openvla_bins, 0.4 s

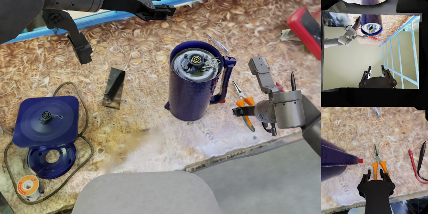R 248 9 925, -12 2 99, 98 -15 12, 36. L 4 -189 563, 75 -12 65, -50 -74 44, 39. Camera 803, 3 -52 -85

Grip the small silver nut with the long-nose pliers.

128 128 124 125 129 127 0 128 128 128 128 128 128 134
